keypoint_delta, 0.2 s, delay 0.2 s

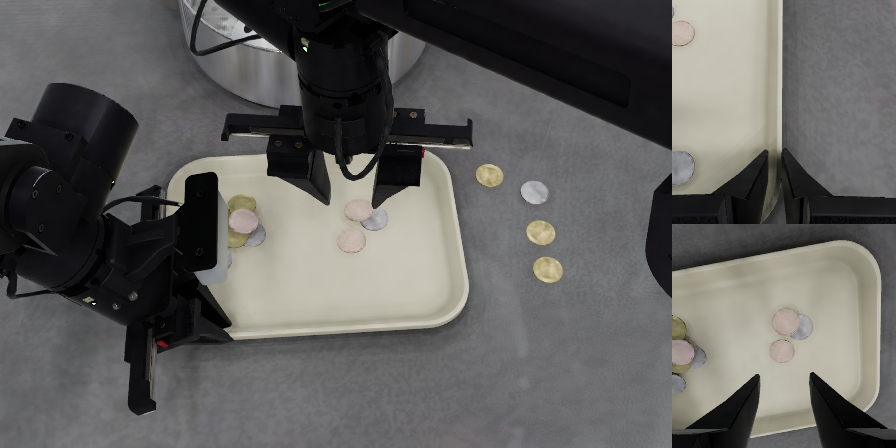R 11 554 386, 5 100 1, 99 -5 -12, 33. L -90 598 295, 53 85 3, 7 -1 -100, 9. Camera 620, 0 84 55, 100 0 0

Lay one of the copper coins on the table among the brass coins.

R502526499504501497495501498 L500500500499500507500500493
